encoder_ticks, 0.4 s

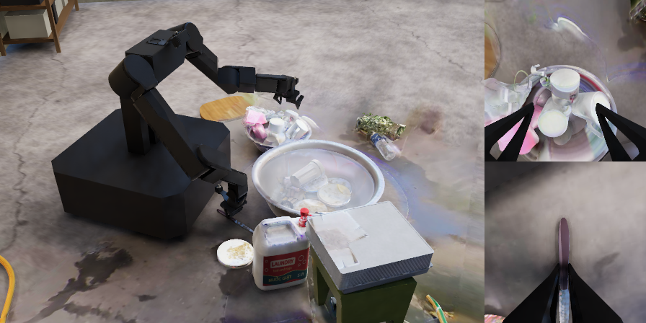R joints -44 8 103 -53 41 51 -23, 300 -61 14, -27 9 -96, 37 93 -2, 13. L joints 22 -39 3 54 39 57 -61, 358 651 208, 3 38 -93, 99 -16 -4, 98. Camera 871 -1465 1331, -28 78 -56, 94 34 0
1550,2141,3223,1445,2516,2626,1788,13,2303,1606,2079,2661,2494,2695,1358,98

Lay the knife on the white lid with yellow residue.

1548,2148,3220,1432,2514,2625,1790,0,2303,1606,2079,2661,2494,2695,1358,99
